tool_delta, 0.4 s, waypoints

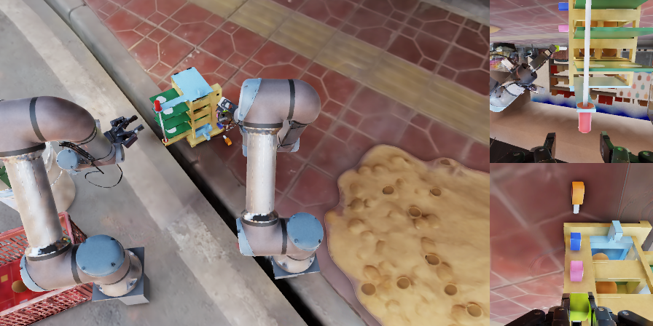R -15 1220 1012, -42 67 61, -83 0 -56, 21. L -359 1119 862, 80 -25 55, -57 0 82, 52. Camera 1546, 5 85 52, 100 -6 0

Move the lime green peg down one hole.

R488500510500501499479 L500500500500500500499
